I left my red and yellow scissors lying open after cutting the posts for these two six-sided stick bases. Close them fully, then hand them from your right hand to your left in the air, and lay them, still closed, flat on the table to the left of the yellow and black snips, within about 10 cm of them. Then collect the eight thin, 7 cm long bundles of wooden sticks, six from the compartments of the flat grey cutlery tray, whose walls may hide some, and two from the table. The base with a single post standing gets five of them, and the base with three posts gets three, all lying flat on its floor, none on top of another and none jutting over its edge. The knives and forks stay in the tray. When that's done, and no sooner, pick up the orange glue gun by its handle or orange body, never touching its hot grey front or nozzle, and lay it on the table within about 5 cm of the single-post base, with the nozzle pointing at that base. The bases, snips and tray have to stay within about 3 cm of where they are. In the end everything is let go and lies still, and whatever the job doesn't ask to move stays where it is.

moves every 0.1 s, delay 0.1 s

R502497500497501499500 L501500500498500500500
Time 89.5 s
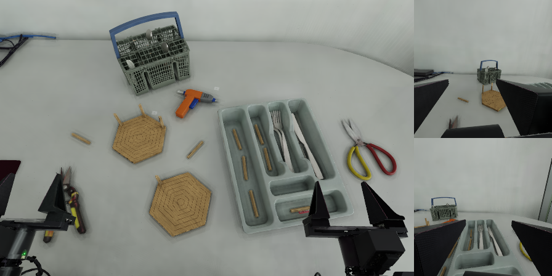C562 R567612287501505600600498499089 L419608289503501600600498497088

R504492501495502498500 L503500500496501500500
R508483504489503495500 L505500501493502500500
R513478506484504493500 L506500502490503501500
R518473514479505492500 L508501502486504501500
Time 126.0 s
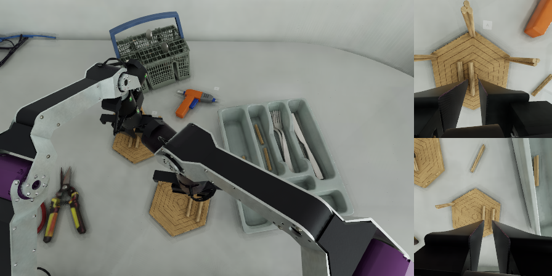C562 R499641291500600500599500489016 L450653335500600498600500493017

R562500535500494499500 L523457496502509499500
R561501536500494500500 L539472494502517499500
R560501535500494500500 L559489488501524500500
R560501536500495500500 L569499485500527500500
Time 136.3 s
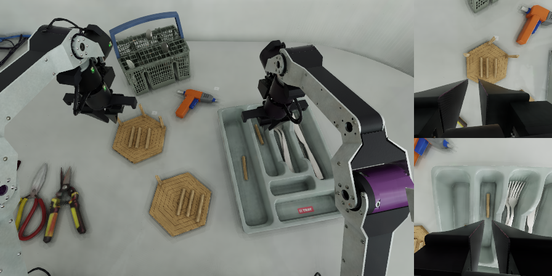C562 R544643334500600500597501523015 L438633335500600500600500493017

R499515501500502500500
R500530501
R500541499
R501538498
R501530497
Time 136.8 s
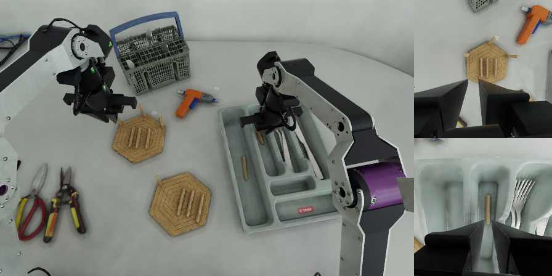C562 R543655334499600500597501523015 L438633335500600500600500493017

R500519499
R500512500
R500507500
R500504500
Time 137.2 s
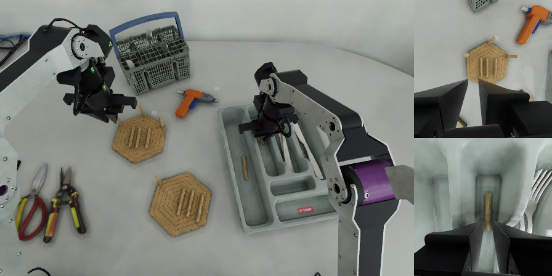C562 R543659334499600499597501522015 L438633335500600500600500493017

R501504500500501500485
R501504500500501500485
R500504499500501499494
R500504499500501499494
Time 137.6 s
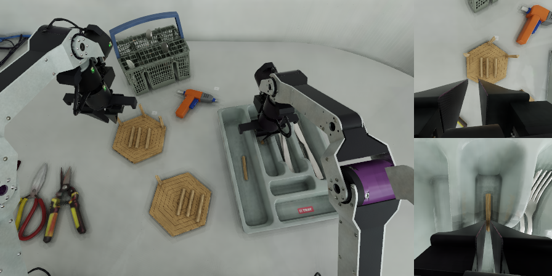C562 R543659334499600500598501522007 L438633335500600500600500493017

R500496500500501500494
R500487502
R500469501
R500453501
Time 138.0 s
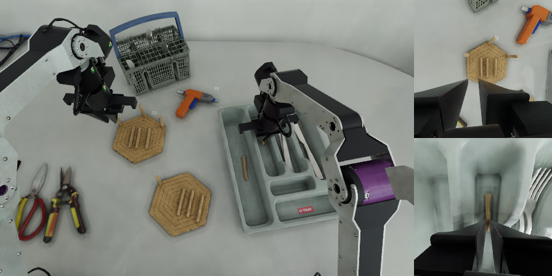C562 R544657333500600497598501521007 L438633335500600500600500493017

R500454503
R499462504503500500494
R500479502
R500490501
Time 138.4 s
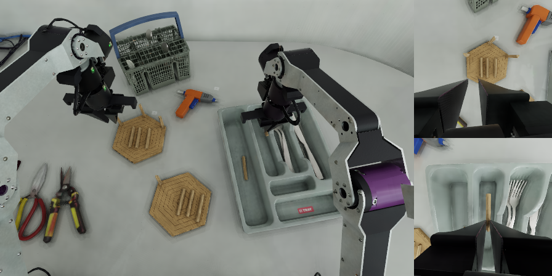C562 R544644334500600499598501521007 L438633335500600500600500493017

R500495500
R500495500
R500495500
R500497500
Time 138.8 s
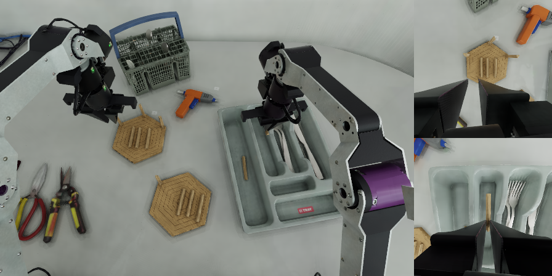C562 R544644334500600499598500521007 L438633335500600500600500493017

R500497500
R500498500
hold
hold
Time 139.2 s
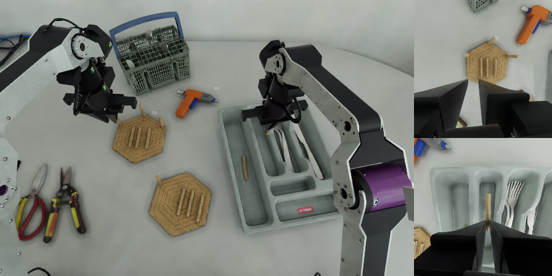C562 R544643334500600499598500521007 L438633335500600500600500493017

hold
R492500494500501500493
R484499487500503500493
R465499473500505500493
R453499463501507500493
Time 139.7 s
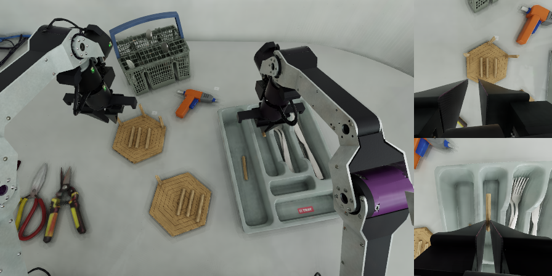C562 R538643330500600499599500514007 L438633335500600500600500493017

R444499455500506501493
R443499452500506501493
R443502452500507500493
R443505452500507500493
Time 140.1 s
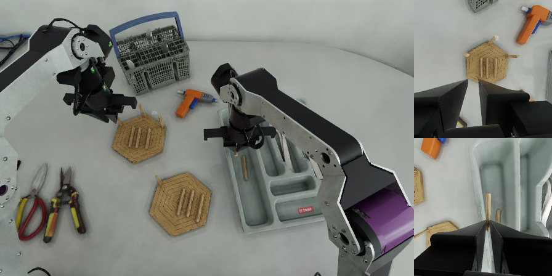C562 R515642313500600500600500501007 L438633335500600500600500493017

R443507452500507500493
R444508453500507500493
R443509454500506500493
R443509455500506500493
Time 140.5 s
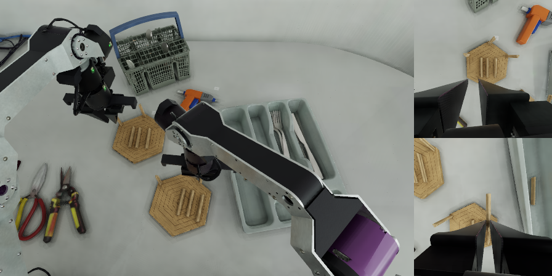C562 R493644294500600500599500488007 L438633335500600500600500493017

R453516464500505500493
R464521472500503500493
R482528487
R494532496
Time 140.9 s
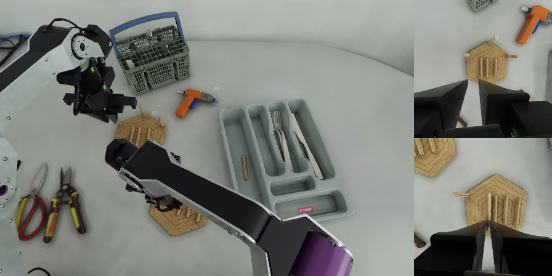C562 R477650283500600500598500482007 L438633335500600500600500493017

R500526501
R503520500
R502511501500501500514
R501505501500501500510
